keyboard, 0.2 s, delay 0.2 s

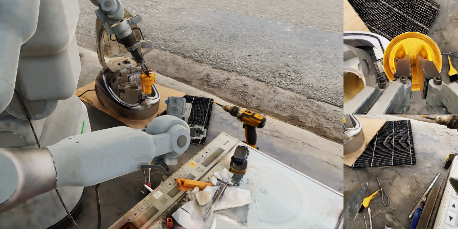R 47 551 704, 18 56 81, 97 1 -22, 100. L -97 550 1072, 44 90 -7, 22 -18 -96, 9. Camera 828, 1 58 82, 100 -1 0

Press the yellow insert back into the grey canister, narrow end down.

L> a17 r1 w23 k1 q4 x9
